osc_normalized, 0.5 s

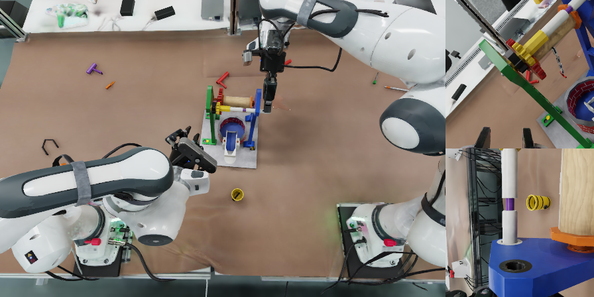R 350 -104 286, -83 8 -55, 55 -4 -83, 13. L 265 143 280, 88 -11 -46, -41 -68 -61, 31. Camera -10 28 930, 33 2 -94, 0 -100 -3

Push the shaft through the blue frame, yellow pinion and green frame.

[-0.002, -0.002, -0.001, -0.001, 0.008, -0.003, 0.20, 0.000, 0.000, 0.000, 0.000, 0.000, 0.000, 0.29]
